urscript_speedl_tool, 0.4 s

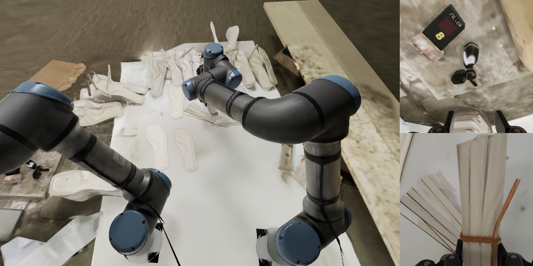R 57 851 730, 0 100 0, 95 0 30, 38. L -723 754 411, 43 88 -21, 43 0 90, 50. Camera 929, 1 84 54, 100 -1 0

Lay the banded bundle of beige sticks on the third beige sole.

speedl(in_tool([0.070, -0.217, 0.013, 0.00, 0.00, 0.34]), a=5) # right
rq_move(209) # right
speedl(in_tool([0.000, 0.000, 0.000, 0.00, 0.00, 0.00]), a=5) # left
rq_move(110) # left
